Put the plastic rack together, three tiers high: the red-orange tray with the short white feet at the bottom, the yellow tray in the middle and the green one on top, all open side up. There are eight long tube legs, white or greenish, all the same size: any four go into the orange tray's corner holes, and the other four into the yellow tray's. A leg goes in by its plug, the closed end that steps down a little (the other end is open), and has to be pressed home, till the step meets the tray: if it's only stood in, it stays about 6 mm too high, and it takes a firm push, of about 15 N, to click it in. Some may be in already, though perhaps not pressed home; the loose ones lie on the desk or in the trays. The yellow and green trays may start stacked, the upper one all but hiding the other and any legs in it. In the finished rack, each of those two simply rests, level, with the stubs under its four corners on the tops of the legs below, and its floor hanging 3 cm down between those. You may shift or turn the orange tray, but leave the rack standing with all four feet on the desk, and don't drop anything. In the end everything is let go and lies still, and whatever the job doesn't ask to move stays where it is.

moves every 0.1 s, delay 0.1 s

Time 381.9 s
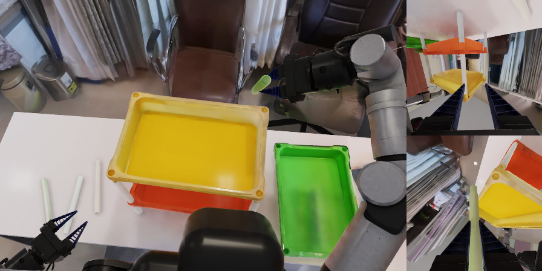C560 R538665383434568533507548413021e584637300 L400743313564518575424500565051e376673257

R512503502481522507490
R510505501481521507490e512502494
R510506501481522507490e513502493
R506506500484519507490
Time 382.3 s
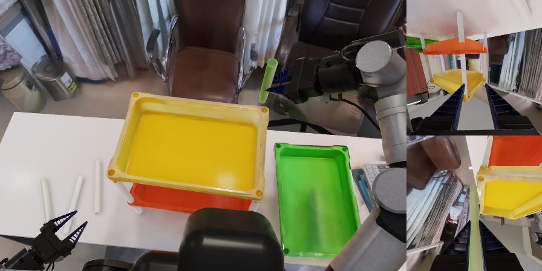C560 R543667383437570535471520407021e589636296 L400743313564518575424500565051e376673257

R507508500486517505490
R505507501490512503490
R503505501494507502490
R502503501498503501490
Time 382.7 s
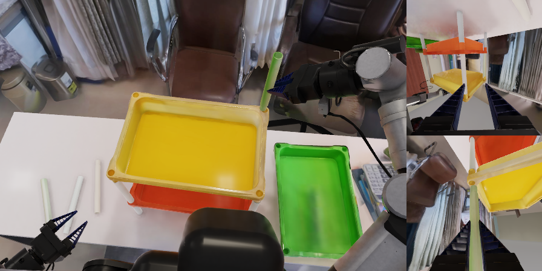C560 R544669383439571535450500413021e592635294 L400743313564518575424500565051e376673257

R502501500
hold
hold
hold
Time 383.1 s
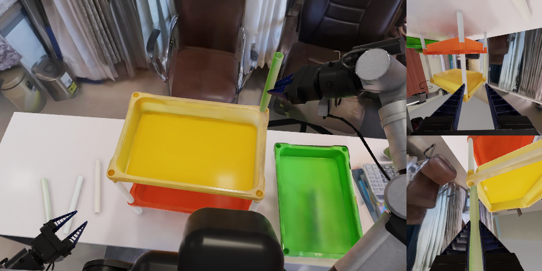C560 R545669383439571535449499414021e593635293 L400743313564518575424500565051e376673257

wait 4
R503503501
R505506502
R505507502
R502505501
R500505500
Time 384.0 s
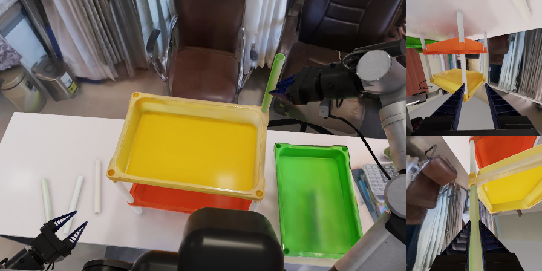C560 R546671384440571536449500414021e593636293 L400743313564518575424500565051e376673257

R500507500
R500508500
R500508500
R500505499
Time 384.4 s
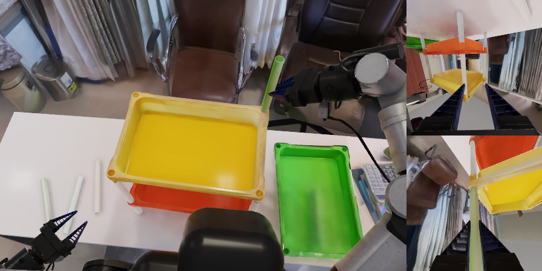C560 R546673384440571536449500414021e594637293 L400743313564518575424500565051e376673257

R500503499
hold
hold
R500504500
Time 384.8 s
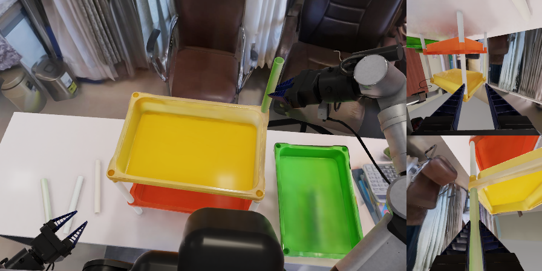C560 R546674384439571536449500414021e595637293 L400743313564518575424500565051e376673257

R500507500
R501511499
R501512498499499499490
R501512496
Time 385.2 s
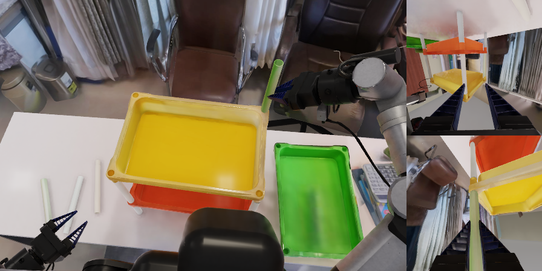C560 R546676384439571536449500414021e596638292 L400743313564518575424500565051e376673257

R502515495
R501514495
R498512496497499498490
R499509499498499498490
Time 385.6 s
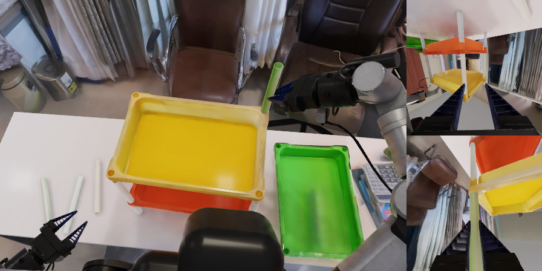C560 R546678383439570536449500414021e597638292 L400743313564518575424500565051e376673257

R500509501
R503509500
R505509498
R503509497
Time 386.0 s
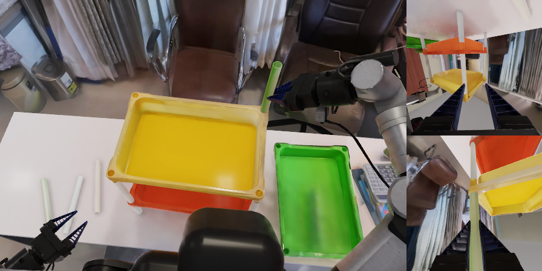C560 R546678384439571536449500414021e596638293 L400743313564518575424500565051e376673257

R501509496
R501509496
R501509497
R501509497
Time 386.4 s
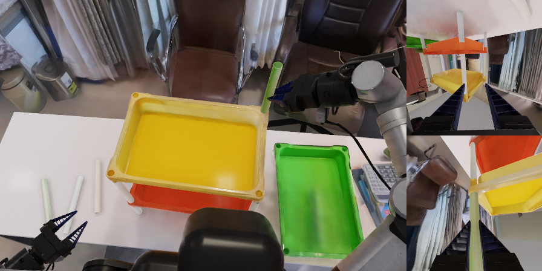C560 R546678384439571536449500414021e596638292 L400743313564518575424500565051e376673257

R501509497
R501509497
R502509498
R502509498
R502509497
R502509497
R502509497
R501509498
R501509498
R501509498
R501504499499500499490 L498499501499499501495
R500499500500500500490 L495498501497499501495
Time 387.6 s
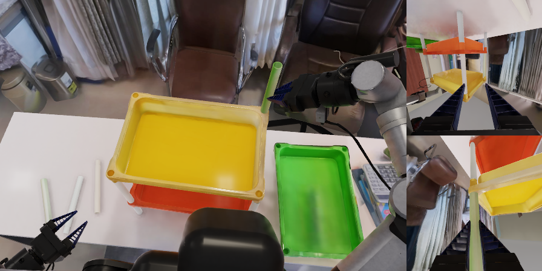C560 R546678383439571536449500414021e596638292 L399743313564518575424500565050e376672257

R500500500500500500532 L491505513489496504500
R500500500500500500532 L488511524482493507500
R505495497500500500525 L489514538480490508500
R510490494500500500506 L490519547479488509500
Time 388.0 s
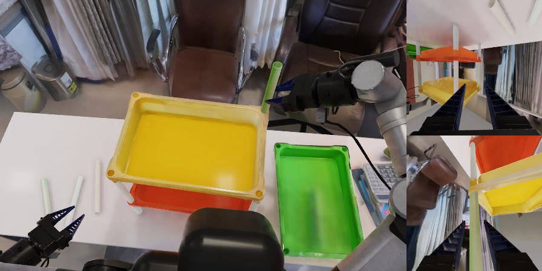C560 R546678383439571536449500414048e597638292 L395747321554538575418505557047e377662261

R520478490 L493519548481488509500
R527469487 L495517546483487508500
R523477490500501498500 L497516542485487507500
R515491493 L497514540487488507500
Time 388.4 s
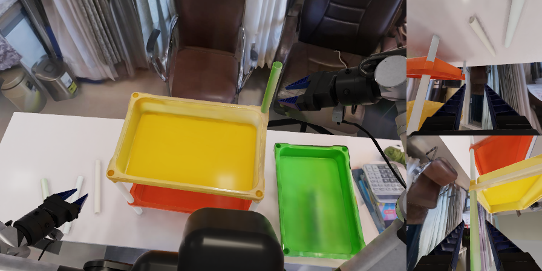C560 R554669378439571536449500414051e599636288 L390756339532566568408505538047e379652267

R520503483499500496500 L497513538488488507500
R530508473499500493500 L499513536489488506500
R534512462498499494500 L501512533490489505500
R536515455498499496500 L499511532491488505500
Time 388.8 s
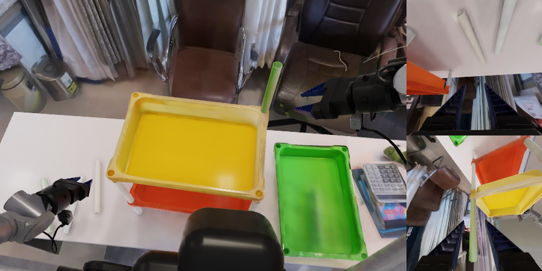C560 R565670369445576535449503414051e604635280 L388763353511581558402500519047e379657269

R533516458498500499500 L497512532490487505500
R526514464 L498513532490486505500
R517510476498499501500 L499516531489483506500
R509506485 L499520529487480506500
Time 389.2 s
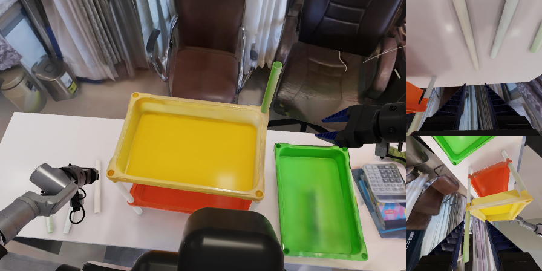C560 R577676353446577533449501414051e614638266 L387771365492590543400492499047e380674275

R503503493 L499529519492487503500
R502502497 L496538510497495501500
L494534499498498501500
L498521500
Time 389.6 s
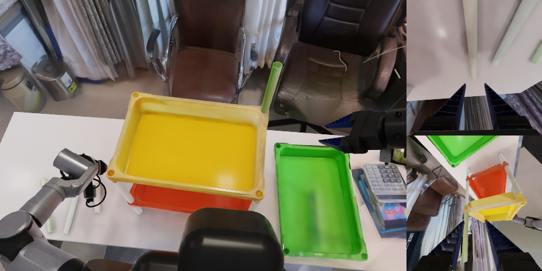C560 R578677351445577533449500414051e615639263 L386784371482593532402486485047e387690286

L498509501
L500504499
hold
hold
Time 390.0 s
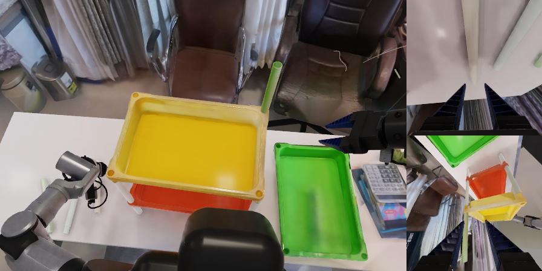C560 R578677351445577532450500414051e615639263 L385787371481593532402486484047e389694287

hold
L501508499
L502514498
L500520496
L498520498
L497517498
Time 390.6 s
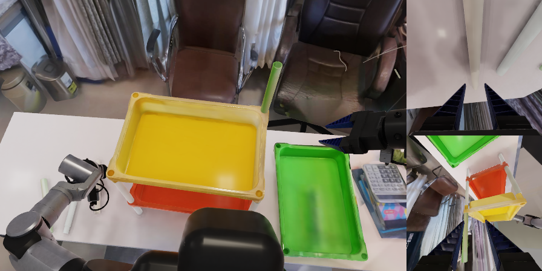C560 R579677350445577532450500414051e615639263 L385793371482593532402486485047e390696287

L498513499
L499508499500500500460
L500504500500500500460
L499501500500500500468
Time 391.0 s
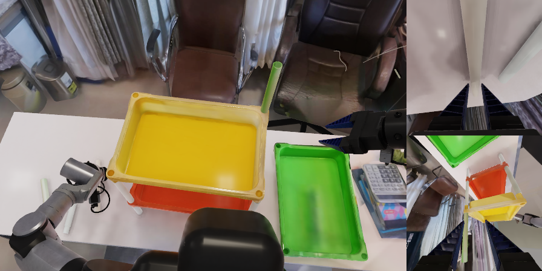C560 R579677350445577532450500414051e615639263 L385797370482593532402486485026e392699288

L500502499500500500479
L500502499500500500479
L501502499499500500479
L502496499
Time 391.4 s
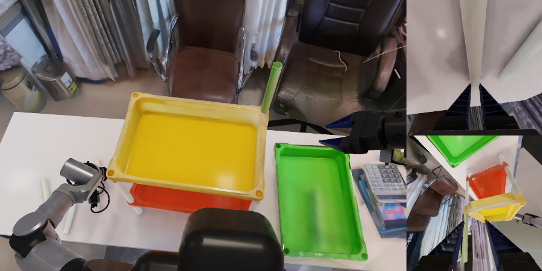C560 R579677350445577532450500414051e615639263 L384797371481593532402486485021e392699288

L502490499
L502480501
L503474502
L504478502
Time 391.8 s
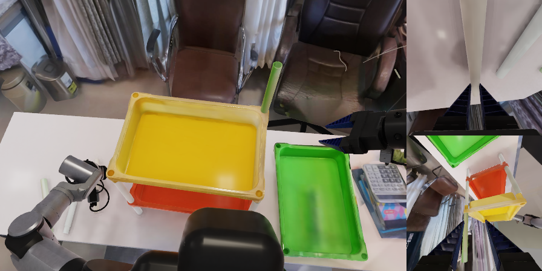C560 R579677350445577532450500414051e615639263 L385791370481593531402485485021e390696287

L503484502
L501491501
L500496501
hold
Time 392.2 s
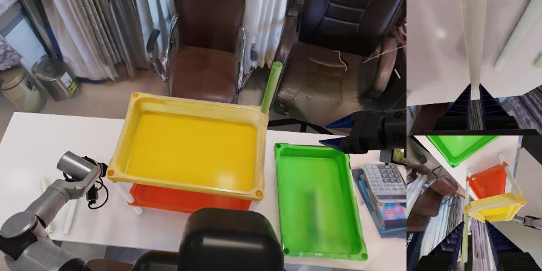C560 R579677350445577532450500414051e615639263 L386787370482593531402486485021e389693287

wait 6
L500495506
L499491510
L499474517501500499490
L499461519
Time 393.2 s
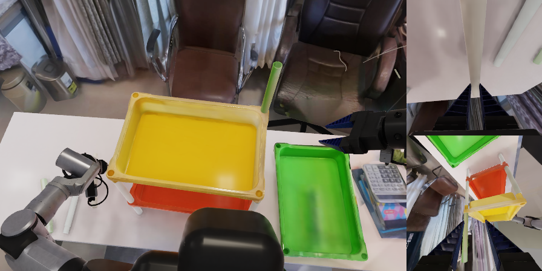C560 R579677350445577532450500414051e615639263 L387782373482594531402487485021e388690287

L497442520507499494490
L500435515510499489490
L499432507510500488490
L504433503509500488490
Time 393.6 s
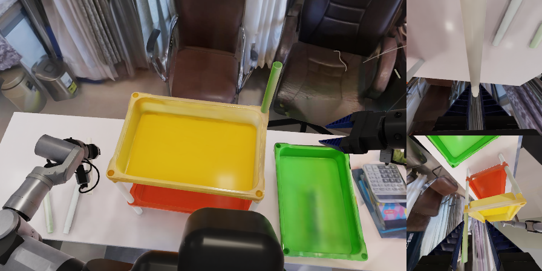C560 R579677350445577532450500414051e615639263 L386759379493592539402500483021e384680285

L505433499507501489490
L509433498506501488490
L510435495505501488490
L512437492504501489490
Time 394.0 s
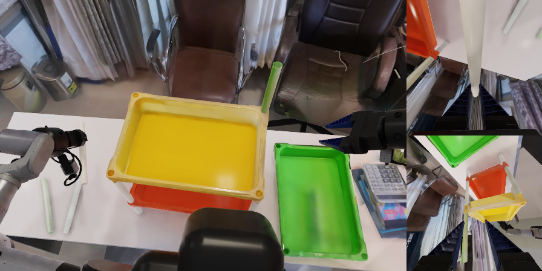C560 R579677350445577532450500414051e615639263 L390730379511587547404521484021e380664277

L512444490503501490490
L513450490502502491490
L515455488500502491490e517450492
L505474492499500495490e511473495
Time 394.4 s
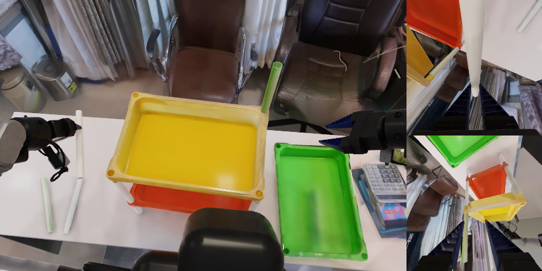C560 R579677350445577532450500414051e615639263 L399704374529582549409539488021e383643271

L508472490500500494490
L522457484498501490490
L529445481498502489490
L535449479496502488490
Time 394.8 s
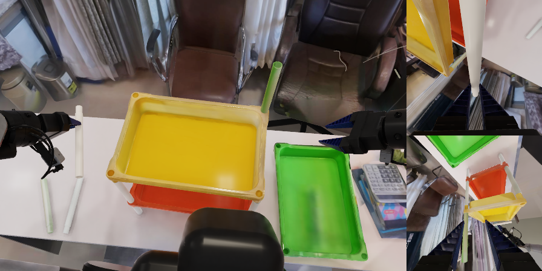C560 R579677350445577532450500414051e615639263 L405690368539580546414549488021e387634267

L538452477495502488490
L544456475494502488490
L546460473492502489490
L551467472489502489490
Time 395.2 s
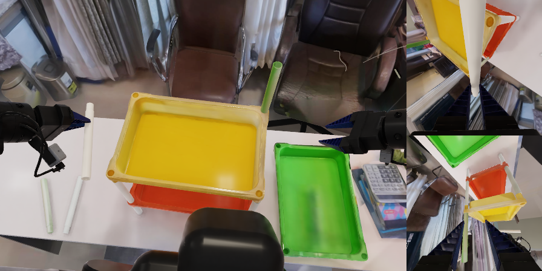C560 R579677350445577532450500414051e615639263 L423671357554575537424563484021e391627263

L554472472488501489490
L557480470487501490490e517482495
L558484470486501490490e517482496
L559492470483500491490
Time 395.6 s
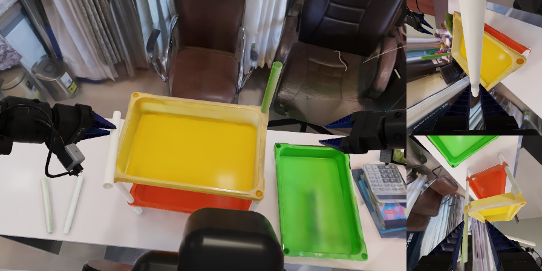C560 R579677350445577532450500414051e615639263 L446659343567571522435570471021e397620261

L560496471483500491490
L561501472482499492490
L561504473481498492490
L562509475481497492490
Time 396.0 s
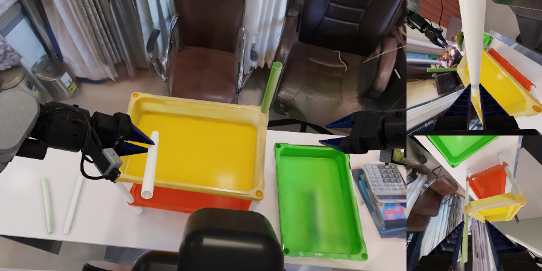C560 R579677350445577532450500414051e615639263 L471657330576565505445568451021e404615261

L562512476480496493490
L562517477478496493490
L561519479477495493490e517494523
L560523482476494494490
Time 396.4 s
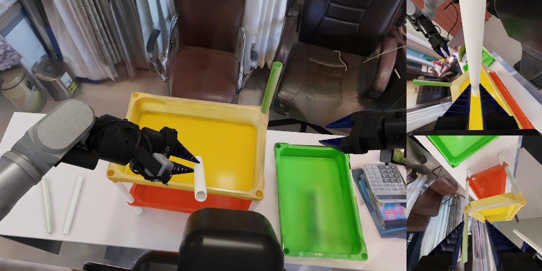C560 R579677350445577532450500414051e615639263 L498662320583556491456554428021e412610266

L561525484476493493490
L559529490474491494490
L556530494472490495490
L543525502475491496490
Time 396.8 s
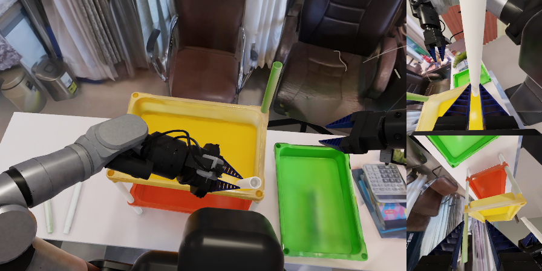C560 R579677350445577532450500414051e615639263 L524671314589543483471526408021e422609279

L531521507479492496490
L518512510487493497490e505513524
L508507507494497499490e499509514
L502500505
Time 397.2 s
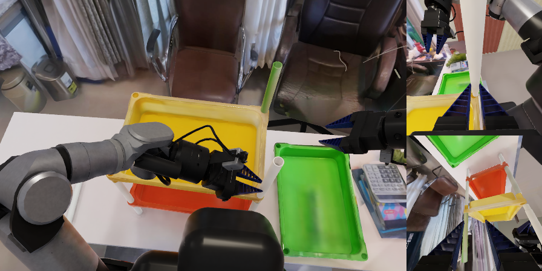C560 R579677350445577532450500414051e615639263 L535678315592535482481501402021e429613291

L500500503
hold
hold
L500500502
L500500502
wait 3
L498503502
L496505503
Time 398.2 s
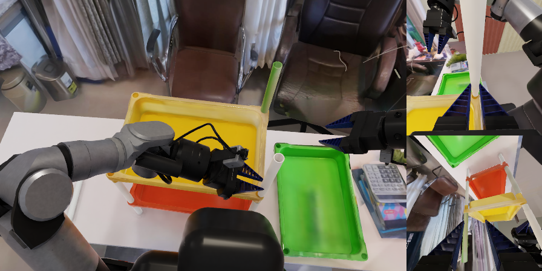C560 R579677350445577532450500414051e615639263 L536679316592534483481500402021e429614293

L497505502
L498504501
L499505500
L500506500
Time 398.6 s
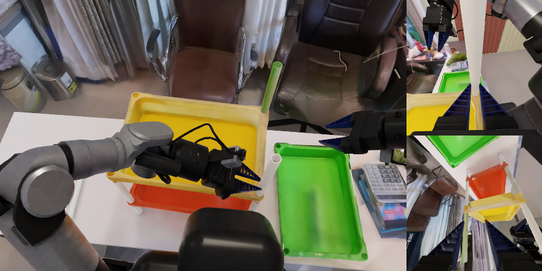C560 R579677350445577532450500414051e615639263 L535681317592535483481501402021e429615294

L500506499
L500506499
L500504499e494505504
Le495504503
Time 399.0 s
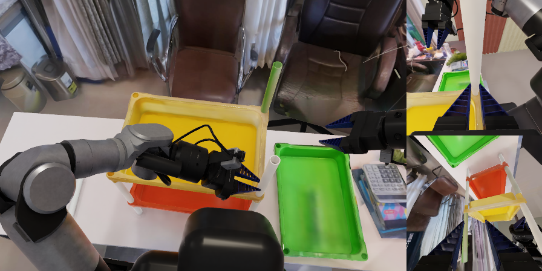C560 R579677350445577532450500414051e615639263 L535683317592535483481501402021e429616295

hold
hold
hold
L500503499
L500506499
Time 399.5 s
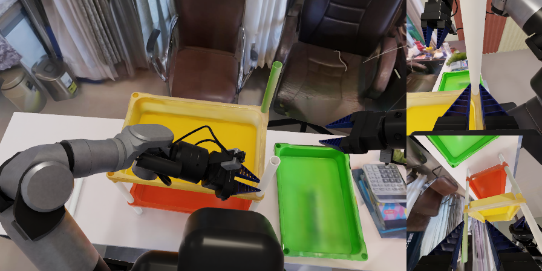C560 R579677350445577532450500414051e615639263 L535684317592535483481501402021e428617296

L499508499499500501490
L499509499
L498509499
L496510499500500502490
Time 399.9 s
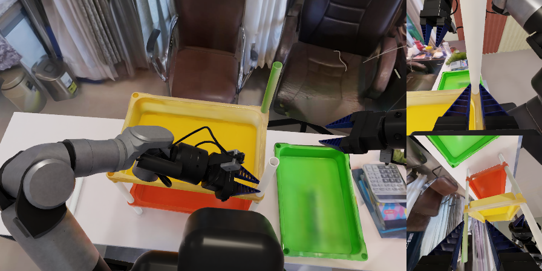C560 R579677350445577532450500414051e615639263 L535685317592534483482500402021e427618297

L497509500
L499508502e498505505
L502505501e497505505
L502505499
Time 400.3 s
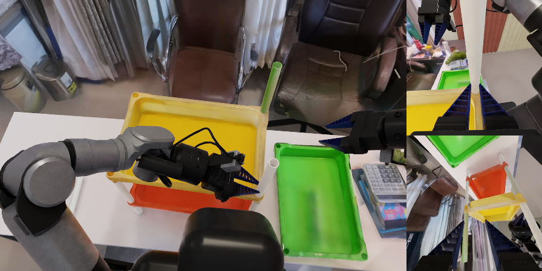C560 R579677350445577532450500414051e615639263 L535687317592535482481500402021e427619298

L499505497
L496505496
L497505498
L498506501
